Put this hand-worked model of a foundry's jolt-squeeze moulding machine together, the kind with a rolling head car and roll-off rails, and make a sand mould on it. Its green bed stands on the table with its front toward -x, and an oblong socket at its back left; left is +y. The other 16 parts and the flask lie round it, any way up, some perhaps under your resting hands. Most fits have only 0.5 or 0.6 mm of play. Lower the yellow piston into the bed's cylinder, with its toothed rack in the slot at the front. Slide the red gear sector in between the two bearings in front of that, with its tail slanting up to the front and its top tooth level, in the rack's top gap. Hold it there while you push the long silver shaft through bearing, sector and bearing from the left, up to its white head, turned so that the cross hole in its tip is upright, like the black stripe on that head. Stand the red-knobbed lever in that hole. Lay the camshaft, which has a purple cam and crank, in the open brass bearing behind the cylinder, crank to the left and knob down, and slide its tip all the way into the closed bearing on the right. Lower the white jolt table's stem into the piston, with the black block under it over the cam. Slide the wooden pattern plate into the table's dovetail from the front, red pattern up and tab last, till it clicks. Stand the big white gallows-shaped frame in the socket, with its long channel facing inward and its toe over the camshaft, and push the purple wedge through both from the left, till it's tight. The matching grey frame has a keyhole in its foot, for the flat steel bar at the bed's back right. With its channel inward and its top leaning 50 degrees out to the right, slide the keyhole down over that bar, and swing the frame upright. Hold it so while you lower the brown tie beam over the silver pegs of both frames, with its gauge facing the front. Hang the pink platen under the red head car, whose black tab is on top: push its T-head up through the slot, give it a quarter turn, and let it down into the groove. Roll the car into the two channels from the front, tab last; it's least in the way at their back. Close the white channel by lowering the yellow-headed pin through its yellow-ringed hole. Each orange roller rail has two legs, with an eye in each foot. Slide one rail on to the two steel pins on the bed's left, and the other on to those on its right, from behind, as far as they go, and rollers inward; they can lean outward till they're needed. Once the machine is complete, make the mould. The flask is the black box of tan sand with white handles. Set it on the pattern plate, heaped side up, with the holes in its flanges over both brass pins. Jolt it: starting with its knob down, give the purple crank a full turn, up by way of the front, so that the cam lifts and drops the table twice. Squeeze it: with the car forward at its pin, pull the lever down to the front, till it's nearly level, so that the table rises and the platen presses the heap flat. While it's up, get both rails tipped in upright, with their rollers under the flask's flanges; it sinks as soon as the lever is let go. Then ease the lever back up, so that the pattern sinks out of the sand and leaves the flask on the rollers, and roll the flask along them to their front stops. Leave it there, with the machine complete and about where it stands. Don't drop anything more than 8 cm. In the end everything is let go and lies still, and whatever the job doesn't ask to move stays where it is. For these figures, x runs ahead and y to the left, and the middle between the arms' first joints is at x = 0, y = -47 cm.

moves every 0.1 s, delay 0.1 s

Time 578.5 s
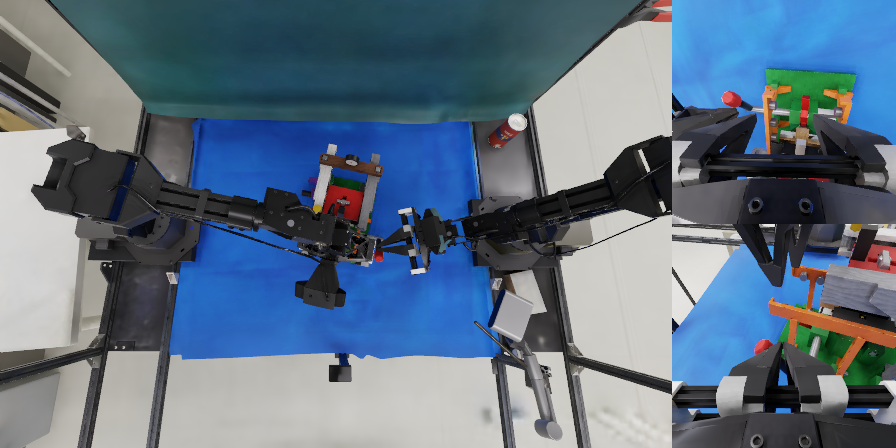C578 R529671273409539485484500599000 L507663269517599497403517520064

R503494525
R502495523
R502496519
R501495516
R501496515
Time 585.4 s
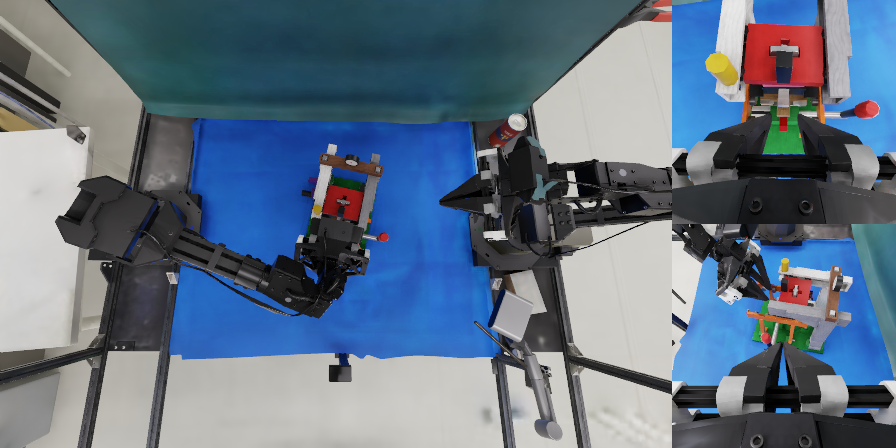C578 R551627287419559502501498600000 L505663280515571569598499480029

hold
L501505505
L502509509
L502509510500501500500
L502508512
L501507512
L501507511
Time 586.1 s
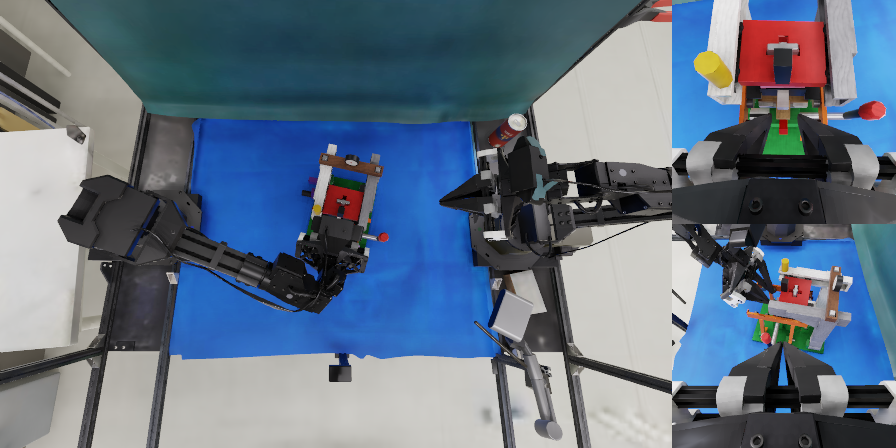C578 R551627287419559502501498600000 L505666282516571569598499478029

L501505510
L502504509
L501505510500499501500
L501505509
L501503508
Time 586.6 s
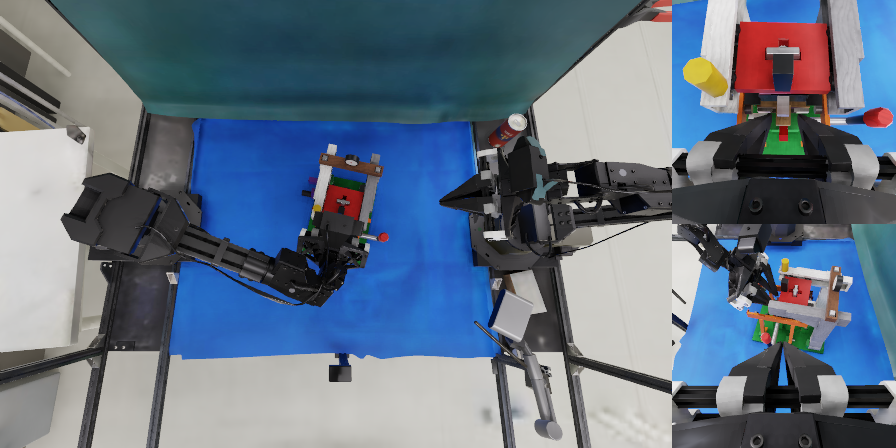C578 R551627287419559502501498600000 L506668284516571569598499478029

L500503506
L500501505
L500501505
L501499504
L501500504
L501499504
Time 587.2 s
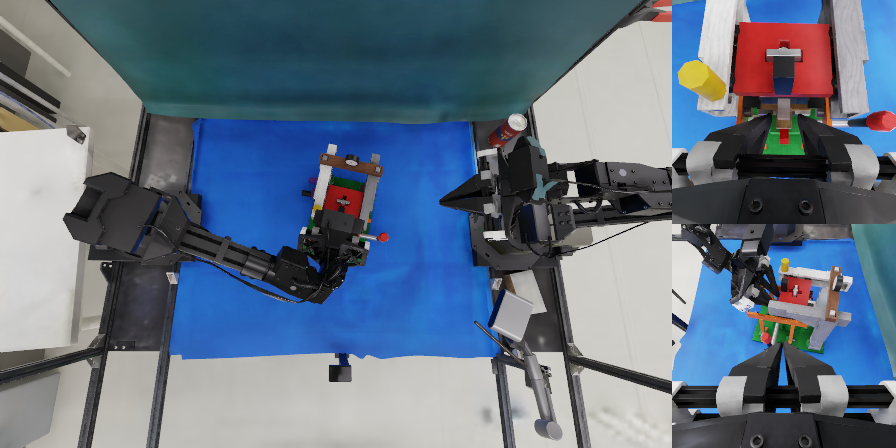C578 R551627287419559502501498600000 L506669285515571569598500479029

L501499502
hold
hold
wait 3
L500499500500500500481
L500499500500501500481
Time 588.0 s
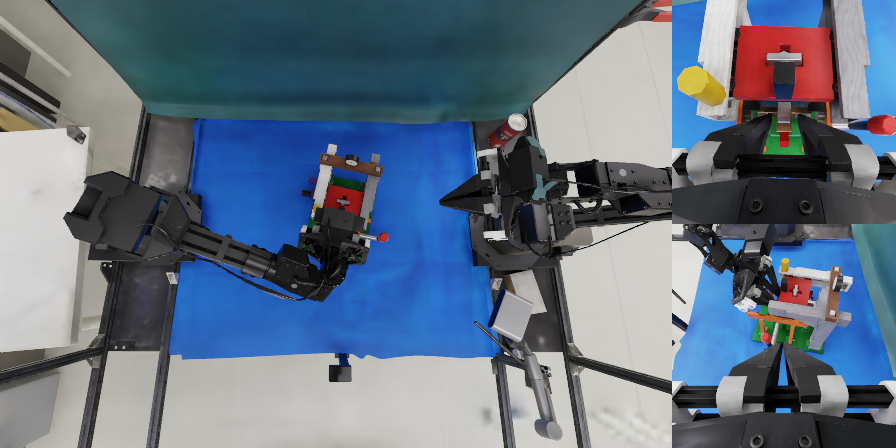C578 R551627287419559502501498600000 L506669286515571569598500479020

L500500500499500500490
hold
hold
hold
L499500499500500500506
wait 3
L499499497
L498499494
L498500490499500500500
L497500486498500500500
L496499481495500501500
